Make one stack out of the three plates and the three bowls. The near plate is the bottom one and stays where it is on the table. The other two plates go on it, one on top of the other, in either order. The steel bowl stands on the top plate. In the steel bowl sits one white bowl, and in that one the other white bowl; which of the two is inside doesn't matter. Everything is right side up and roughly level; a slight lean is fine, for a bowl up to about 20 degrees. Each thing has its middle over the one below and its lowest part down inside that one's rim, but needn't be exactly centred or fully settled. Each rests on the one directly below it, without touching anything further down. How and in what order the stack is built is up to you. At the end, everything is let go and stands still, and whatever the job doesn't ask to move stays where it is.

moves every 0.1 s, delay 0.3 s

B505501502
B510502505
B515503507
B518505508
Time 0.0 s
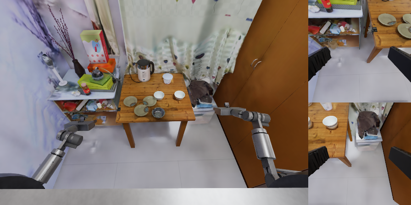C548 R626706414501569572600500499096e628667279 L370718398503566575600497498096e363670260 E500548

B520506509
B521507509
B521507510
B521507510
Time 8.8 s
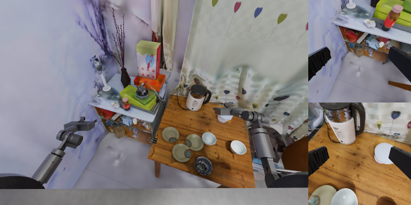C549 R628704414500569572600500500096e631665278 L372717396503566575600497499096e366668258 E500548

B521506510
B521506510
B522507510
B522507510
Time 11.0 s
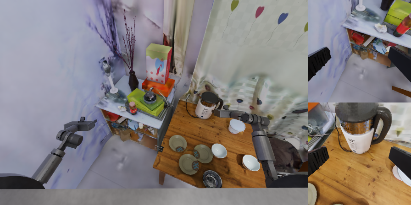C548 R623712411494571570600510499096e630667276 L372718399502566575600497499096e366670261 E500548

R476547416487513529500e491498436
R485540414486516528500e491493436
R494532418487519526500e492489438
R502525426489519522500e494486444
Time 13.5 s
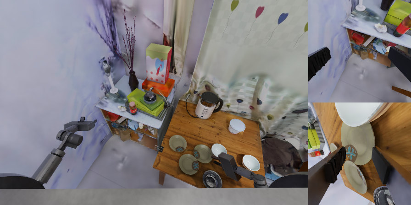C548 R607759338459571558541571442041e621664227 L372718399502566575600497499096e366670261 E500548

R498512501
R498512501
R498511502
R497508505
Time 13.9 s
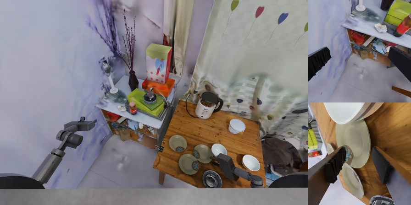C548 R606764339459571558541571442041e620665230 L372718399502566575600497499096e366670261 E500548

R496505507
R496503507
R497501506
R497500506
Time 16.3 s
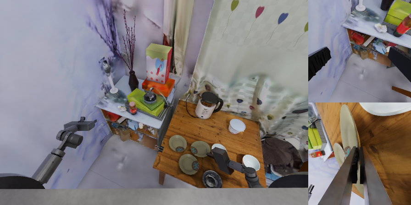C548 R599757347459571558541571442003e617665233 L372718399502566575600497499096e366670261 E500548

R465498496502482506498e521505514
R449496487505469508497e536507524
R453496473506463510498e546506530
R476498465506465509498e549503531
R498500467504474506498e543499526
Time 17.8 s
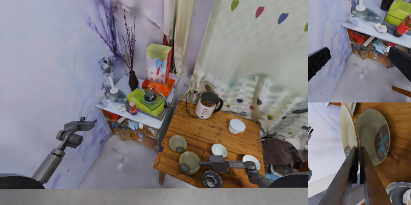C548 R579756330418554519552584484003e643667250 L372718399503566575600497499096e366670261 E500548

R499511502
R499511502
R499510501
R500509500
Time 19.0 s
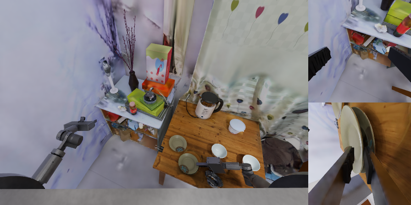C548 R578766330418554519552584484015e639669258 L372718399503566575600497499096e366670261 E500548

R502499500499501494500
R504499499497501488500
R504499496497499488500
R505498497497499488500
R507497497497500490500
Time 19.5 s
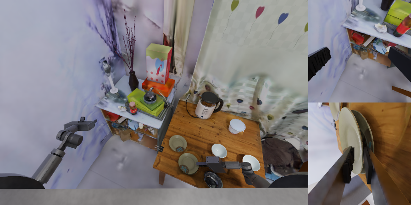C548 R579766331422560519557580482015e640668255 L372718399503566575600497499096e366670261 E500548

R508497497499500493500
R509495498500500496500
R508493498
R506492499500500500525
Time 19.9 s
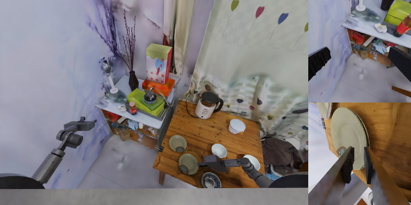C548 R581765329433572516569569479015e644667250 L372718399503566575600497499096e366670261 E500548

R504490499500500500525
R503489499500500500505
R502489499
R502489500
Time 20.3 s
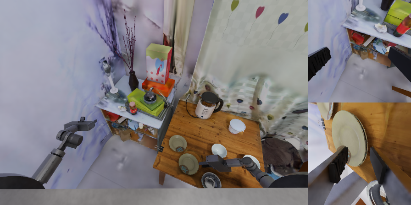C548 R584761329434574516571567479037e648666247 L372718399503566575600497499096e366670261 E500548

R502489500
R502494500
hold
hold
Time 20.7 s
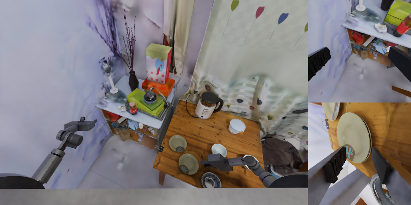C548 R584756329434574516571568479040e650665245 L372718399503566575600497499096e366670261 E500548

hold
R498503514501502500500e492503509
R492509547502506500500e470510528
R479511576503510500500e448514548
R463505584503511502500e439509557
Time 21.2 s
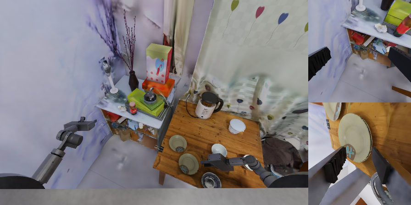C548 R585756330435574517571567479040e648665247 L372718399503566575600497499096e366670261 E500548

R454498568502507505500e444502554
R462494542501503504500e463498536
R483496516e486498514
R497499503
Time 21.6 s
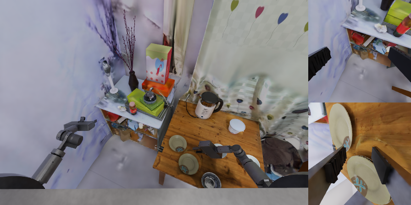C548 R574760359437572527567569472040e631669264 L372718399502566575600497499096e366670261 E500548

hold
hold
hold
R498503501
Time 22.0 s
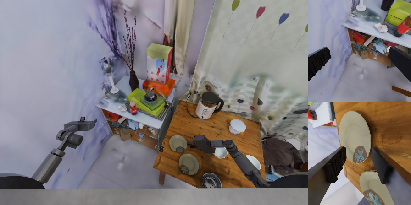C548 R567759366436571529565571471040e622669272 L372718399503566575600497499096e366670261 E500548

R497507502
R496509502
R496510502
R496510503
R495511502
R495510502
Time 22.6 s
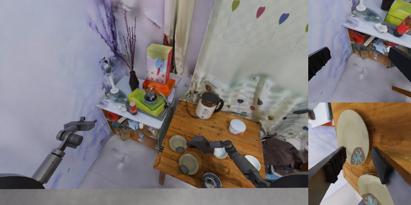C548 R566762367436571529565570471040e621668275 L372718399503566575600497499096e366670261 E500548

R496510503
R494507504
R491504504
R492502503
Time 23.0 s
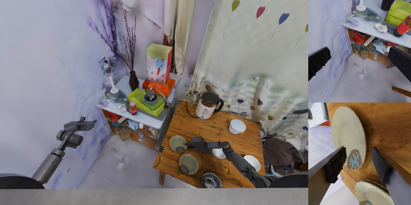C548 R565767368436571529565570471040e619667279 L372718399503566575600497499096e366670261 E500548

R494501503
R494500503
R494500503
R496499502500500500460
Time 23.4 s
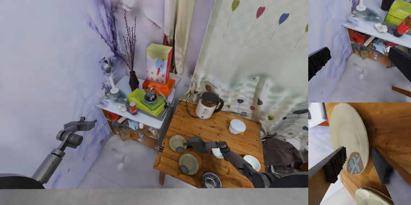C548 R562769369436571529565570471040e618667283 L372718399503566575600497499096e366670261 E500548

R498497501500500500460
R500495499500500500487
R500493499500500500494
R500492499500500500495
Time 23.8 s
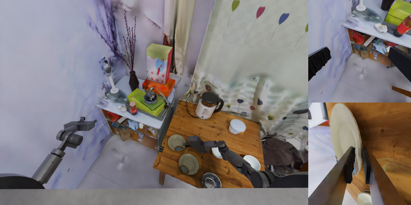C548 R560769371436571529565571471009e617666284 L372718399503566575600497499096e366670261 E500548

R500490499500500500495
R500490500
R499490500
R499490499
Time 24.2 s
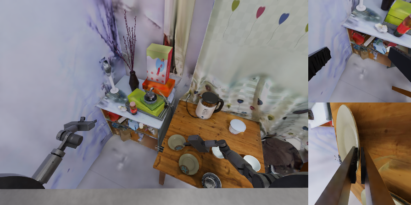C548 R560765371436571529564571471005e617667281 L372718399503566575600497499096e366670261 E500548

R500490499
R500490500
R500490500
R500495499
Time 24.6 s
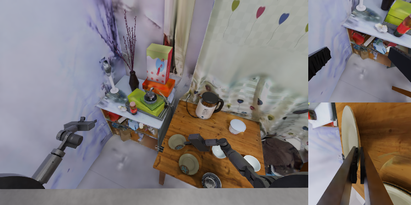C548 R560761370436571529564571471004e618668278 L372718399503566575600497499096e366670261 E500548

hold
hold
hold
R502501494500499501497e503500498
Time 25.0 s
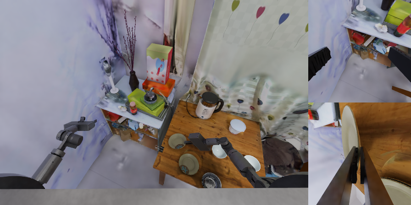C548 R560758370436571529564571471004e618668276 L372718399503566575600497499096e366670261 E500548

R508502479500495503497e510502491
R517503462500490504497e519502485
R524501451501487506497e526502480
R528496446503485508497e530501477
R530491447504486509497e531499476
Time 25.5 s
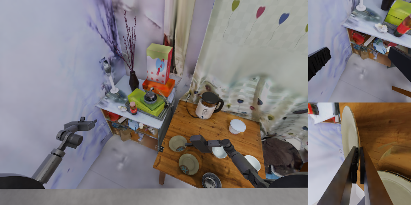C548 R562758363432568525564573475004e622669272 L372718399503566575600497499096e366670261 E500548

R528487453505488509497e528498477
R523488464505491507497e522498481
R515492479503495504497e514498489
R506498493e506499496
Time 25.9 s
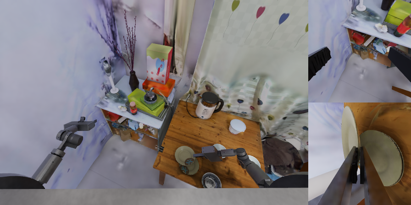C548 R573754340419557512557582493003e633669263 L372718399503566575600497499096e366670261 E500548

hold
hold
hold
hold
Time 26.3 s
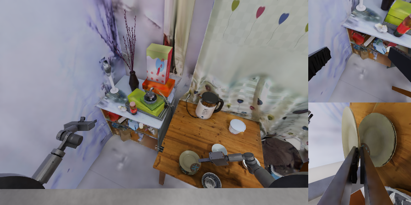C548 R578751333415552508553585500004e639668259 L372718399503566575600497499096e366670261 E500548

R500504500
R500508500
R500510501
R499511501
R499512501
R500513501
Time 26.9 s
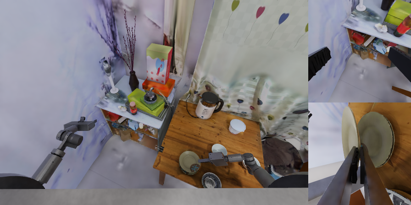C548 R578754333415552508553585500004e639668260 L372718399503566575600497499096e366670261 E500548

R500512501
R499512501
R499510501
R500508501
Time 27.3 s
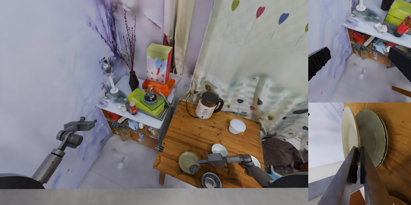C548 R578760333415553508553585500004e637668265 L372718399503566575600497499096e366670261 E500548

R500507501
R500505501
R500502501500500500514
R500500501500500500512
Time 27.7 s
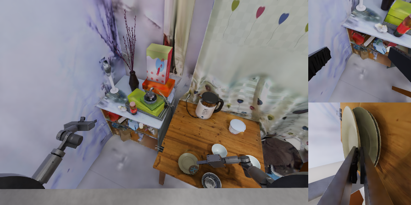C548 R578764333415552508553585500004e636668269 L372718399503566575600497499096e366670261 E500548

hold
hold
hold
hold
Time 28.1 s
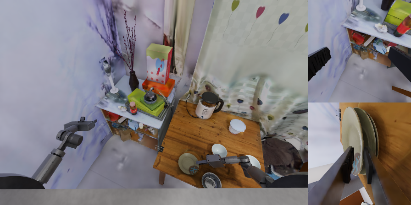C548 R578765333415552508553585500016e636668269 L372718399503566575600497499096e366670261 E500548

R502499500500500494500
R504499499499500488500
R504499496499500487500
R505498497499500487500
R506498498499500491500
R507498498500499493500
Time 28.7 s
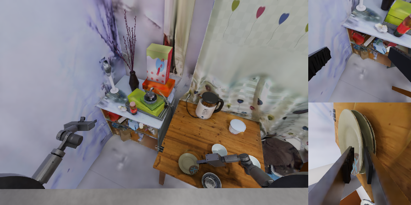C548 R579764334422562508563578499016e637668264 L372718399503566575600497499096e366670261 E500548

R508495498500499496500
R508492499
R506491500500501500524
R504490500500501500524
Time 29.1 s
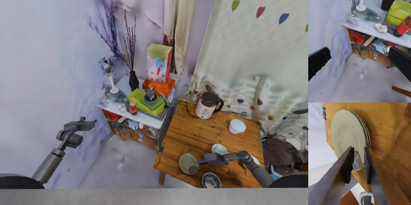C548 R582763333431572507572569499015e639668257 L372718399503566575600497499096e366670261 E500548

R503489499500500500505
R502489499
R502490500
R502489500
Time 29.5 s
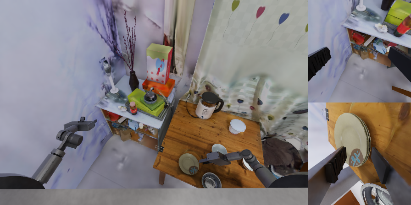C548 R584759333431572507572569498039e642668255 L372718399503566575600497499096e366670261 E500548

R501494499
hold
hold
hold
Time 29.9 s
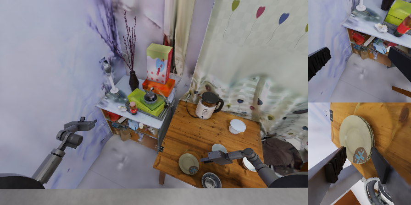C548 R585754333431572507572569498039e644667253 L372718399503566575600497499096e366670261 E500548

R508502494499499497500e507498497
R529507477498497489500e523493486
R549510459498494481500e541486474
R557508446498492478500e552479470
R553503442498492480500e553474471
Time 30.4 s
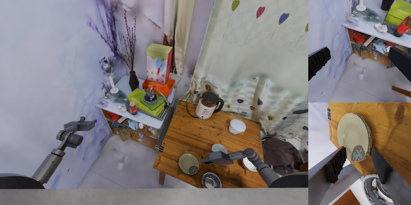C548 R589755330435576506576565499039e647666251 L372718399502566575600497499096e366670261 E500548

R541498449499493484500e545474477
R524497467499495490500e528482487
R509498486499498497500e510493496
R502499498
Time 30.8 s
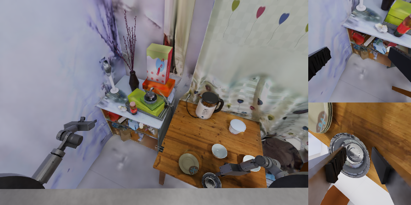C548 R611757308460592498592540506039e666658240 L372718399503566575600497499096e366670261 E500548

R500500500
hold
hold
R498504500
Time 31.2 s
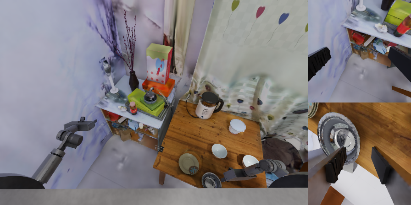C548 R615756302465594496593535508039e672654237 L372718399503566575600497499096e366670261 E500548

R496507500
R494509500
R494511500
R494511500
R494511500
R494512500
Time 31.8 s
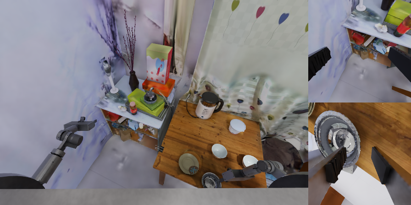C548 R613760302466594496593535508039e670655238 L372718399503566575600497499096e366670261 E500548

R495512499
R495510499500499500484
R496508499500499500484
R497506500
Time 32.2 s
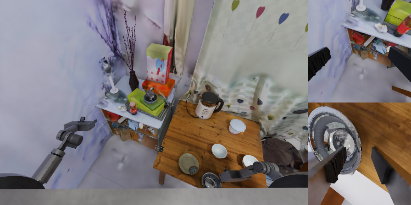C548 R611765302466594496593535508039e667657239 L372718399503566575600497499096e366670261 E500548

R498505500
R498503500500500500475
R499500500500500500475
R500500500500500500491
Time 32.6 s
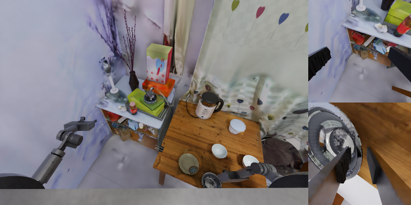C548 R610768302466594496593535509024e665659239 L372718399503566575600497499096e366670261 E500548

R500500499500500500491
R500500499500500500491
R500497500
R500493500
R500490500
R500488500
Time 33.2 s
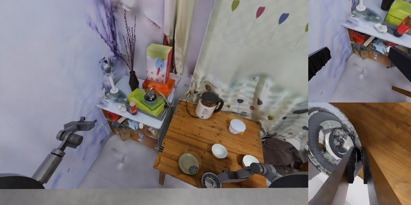C548 R609768302466594496593535509009e665659239 L372718399503566575600497499096e366670261 E500548

R501487500
R501487500
R500487500
R500487500
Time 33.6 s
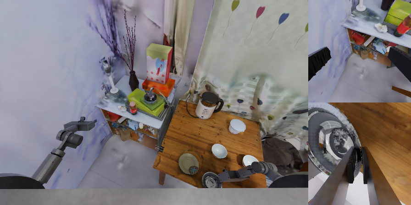C548 R609764302466594496593535509009e666658239 L372718399503566575600497499096e366670261 E500548

R501487500
R501487500
R501493500
hold
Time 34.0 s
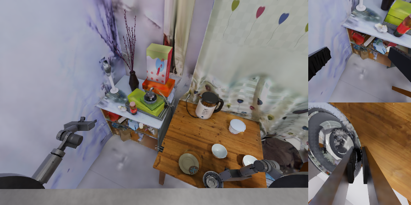C548 R609758302466594496593535509009e669656238 L372718399503566575600497499096e366670261 E500548

hold
hold
R491503508500502500491e492505505
R468508530501507502491e475518520
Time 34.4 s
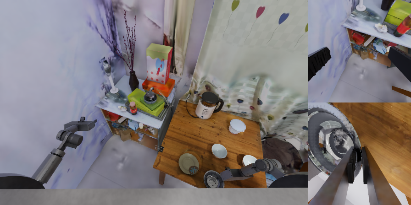C548 R610755302466594496593535509009e668656238 L372718399503566575600497499096e366670261 E500548

R442509553501510504491e456527537
R429504565501510504491e446528550
R432497562502508504491e451520548
R454495541501505503491e467510533
R482497516e487503514
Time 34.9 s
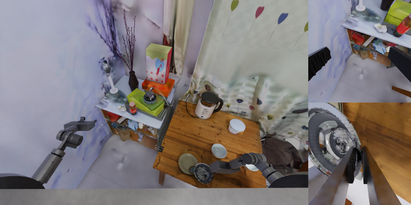C548 R593759318463593501593537498009e657663248 L372718399503566575600497499096e366670261 E500548

R496499503
hold
hold
hold
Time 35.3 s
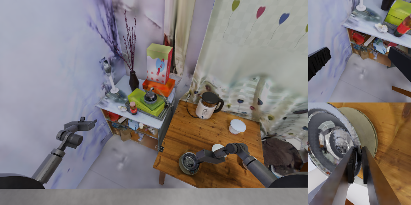C548 R577758332460592504591540493009e645668260 L372718399503566575600497499096e366670261 E500548

R499504500
R498508500498500500491
R498509500497499501491
R498508501498499501491
R499508501
R499509501
